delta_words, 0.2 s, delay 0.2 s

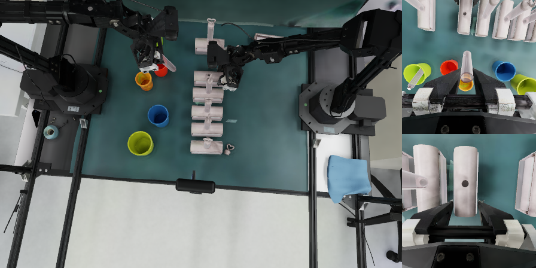R 78 854 392, -42 91 1, 2 0 100, 45. L -115 680 374, 35 94 1, 7 -2 -100, 19. Camera 901, 1 98 20, 100 -1 0

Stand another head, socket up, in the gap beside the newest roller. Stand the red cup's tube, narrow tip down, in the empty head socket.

R up 1 ccw 1 tipleft 1 open 15 L right 0 close 19
